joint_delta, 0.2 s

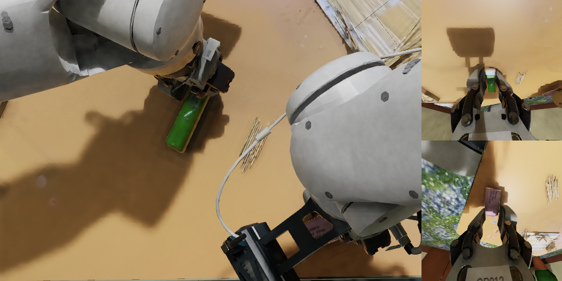R joints 12 -51 -60 -122 -48 -24 33, 234 -175 27, -8 11 -99, 84 55 0, 27. L joints 32 -87 1 -69 14 42 -68, 375 -21 21, 3 0 -100, -39 -92 -1, 19. Camera 149 -203 714, 22 23 -95, 5 -97 -22

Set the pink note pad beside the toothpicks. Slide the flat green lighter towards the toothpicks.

R485499515497548540532485 L498542496469497486502486
